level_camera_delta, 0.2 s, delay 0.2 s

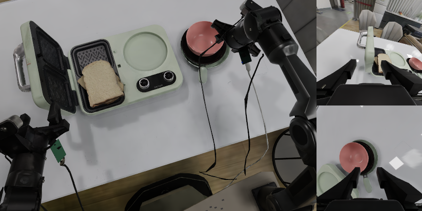R 221 635 381, -4 95 32, 83 22 -51, 40. L -276 526 128, -19 49 85, 93 -19 32, 62. Camera 763, 1 96 27, 100 -1 0

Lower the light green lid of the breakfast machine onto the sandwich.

R500500500500500500499 L501508507498503503501
